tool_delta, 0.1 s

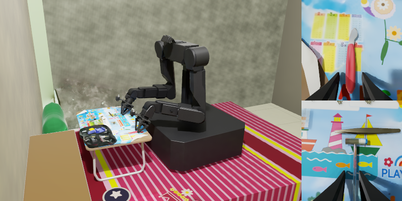R -207 782 1867, -46 86 -21, -40 1 91, 24. L -84 780 1585, -46 86 -21, -40 0 92, 38. Base. Camera 796, 0 34 94, 100 0 0

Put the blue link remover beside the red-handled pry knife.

R503502499499501501501 L500500500500500500501 B500500500
